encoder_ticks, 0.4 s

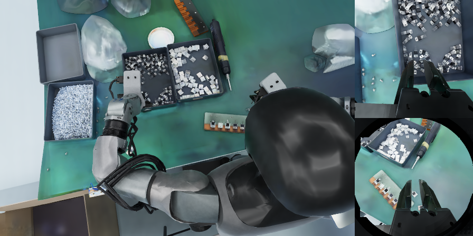R joints -69 -87 94 -42 86 2 -31, 244 -124 98, 63 32 -71, 46 -89 1, 15. L joints -51 68 -42 11 -86 49 15, 330 237 37, 48 -8 -87, -15 -99 0, 19. Camera 38 160 756, 26 -5 -96, -19 -98 0
1266,1061,3114,1570,3027,2067,1699,15,1473,2816,1569,2173,1069,2610,2217,19

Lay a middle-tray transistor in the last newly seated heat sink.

1266,1061,3114,1570,3027,2067,1699,14,1484,2811,1568,2198,1091,2586,2198,19
